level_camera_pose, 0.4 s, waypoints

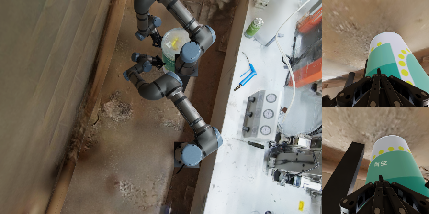R 29 1779 736, 74 67 9, -20 9 97, 0. L 8 1777 881, 42 74 -52, 77 2 64, 0. Camera 1435, 0 98 20, 100 0 0
R507945434574567509480509597000 L502944470542574448577502564000

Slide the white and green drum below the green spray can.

R514943435577564505484511598000 L508943471543574448577500564000
